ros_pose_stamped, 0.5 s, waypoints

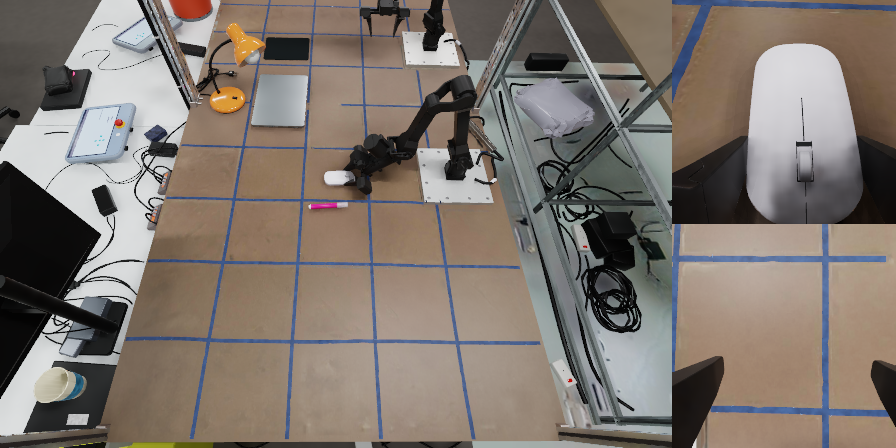R 262 -155 216, -1 37 -93, 100 -2 -2, 83. L 396 394 17, 77 4 -64, 5 -100 0, 54. Camera 447 1143 1029, -1 -48 -88, -100 -1 2
right_pose: {position: {x: 0.2621, y: -0.1551, z: 0.2161}, orientation: {x: -0.703, y: -0.686, z: -0.127, w: 0.139}}
right_gripper: {position: 0.0832}
left_pose: {position: {x: 0.3960, y: 0.3940, z: 0.0166}, orientation: {x: -0.904, y: -0.025, z: -0.427, w: 0.010}}
left_gripper: {position: 0.0540}

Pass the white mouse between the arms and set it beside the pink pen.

right_gripper: {position: 0.0847}
left_pose: {position: {x: 0.3960, y: 0.3937, z: 0.0171}, orientation: {x: -0.904, y: -0.025, z: -0.427, w: 0.011}}
left_gripper: {position: 0.0858}
